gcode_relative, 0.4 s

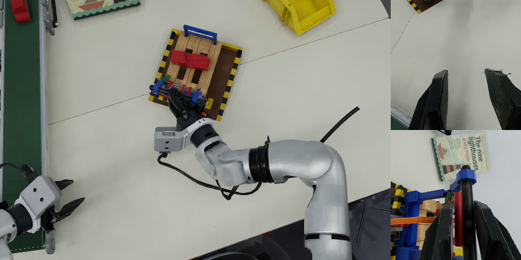R 427 -36 158, 96 25 -15, 20 -18 96, 18. L 308 200 139, 30 -74 -60, -94 -33 -6, 35. Camera 78 37 947, 32 -11 -94, -33 -94 0

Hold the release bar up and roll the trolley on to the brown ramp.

T1 G91 G1 X7.3 Y-6.7 Z1.2 A0.2 B0.0 C0.6 S11.4
T2 G91 G1 X0.0 Y0.0 Z0.0 A0.0 B0.0 C0.0 S33.9
